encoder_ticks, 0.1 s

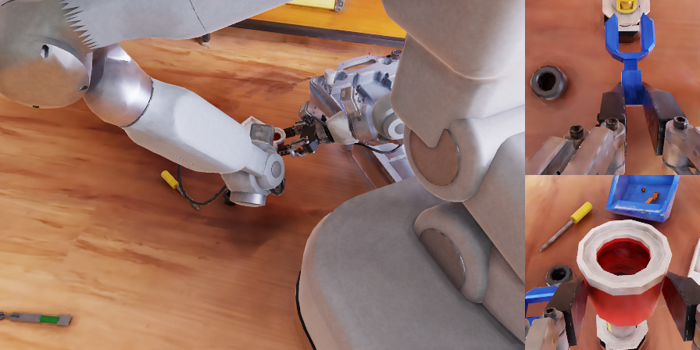R joints -47 66 -52 85 29 -2 17, 324 162 127, 52 70 -49, 80 -60 0, 52. L joints 27 -22 87 -109 -59 -9 -31, 229 222 103, 48 -30 -82, -53 -85 0, 14. Camera -350 484 867, 60 -26 -75, -40 -92 0
1509,2797,1458,3013,2375,2026,2246,52,2353,1802,3036,811,1372,1944,1699,14

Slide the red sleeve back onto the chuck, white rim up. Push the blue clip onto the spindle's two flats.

1504,2820,1451,2951,2369,2064,2231,11,2353,1802,3036,811,1372,1944,1699,0
